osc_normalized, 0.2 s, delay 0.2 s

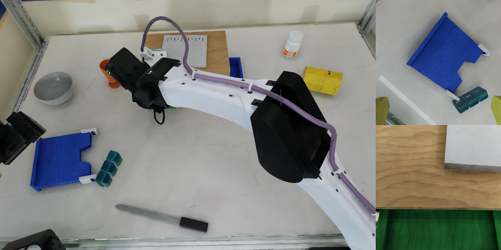R 430 112 80, 71 0 -71, 0 -100 0, 79. L 188 367 180, 39 15 -91, 72 -66 20, 92. Camera -41 14 619, 54 4 -84, -1 -100 -5

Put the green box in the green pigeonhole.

[0.001, 0.000, -0.003, 0.000, 0.000, 0.000, 0.18, 0.000, 0.000, 0.000, 0.000, 0.000, 0.000, -0.99]
